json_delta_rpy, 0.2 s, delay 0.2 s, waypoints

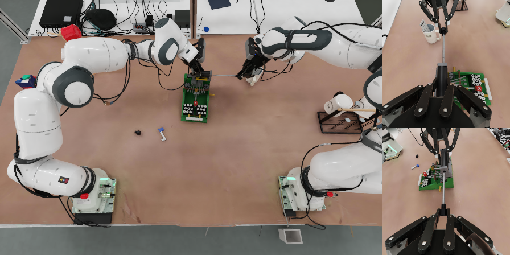R 541 -240 166, -9 49 -87, 98 -9 -16, 24. L 561 -30 166, -6 -49 -87, -100 10 1, 32. Camera -88 20 1054, 35 1 -94, 0 -100 -1

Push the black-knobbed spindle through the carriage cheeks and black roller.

{"right": {"position": {"x": 0.8, "y": 6.1, "z": -1.1}, "rotation": {"roll": -0.3, "pitch": -0.1, "yaw": -0.3}, "grip": 0.00}, "left": {"position": {"x": -0.5, "y": -0.5, "z": 0.1}, "rotation": {"roll": -0.1, "pitch": -0.1, "yaw": 0.0}, "grip": 0.00}}
